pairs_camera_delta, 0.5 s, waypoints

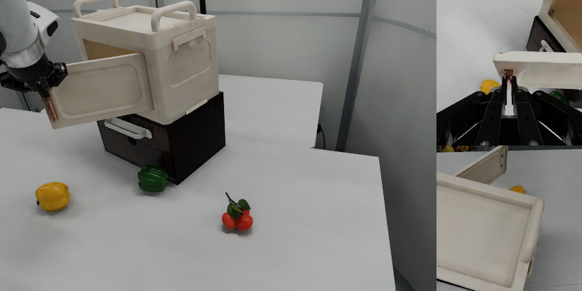R -401 -124 760, -21 32 92, 92 -26 30, 9. Camera 662, -5 -83 -56

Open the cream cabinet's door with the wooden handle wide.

position x=+41 y=+35 z=-53 rotation rx=+0.0 ry=-12.4 rz=-8.2 grip=-9
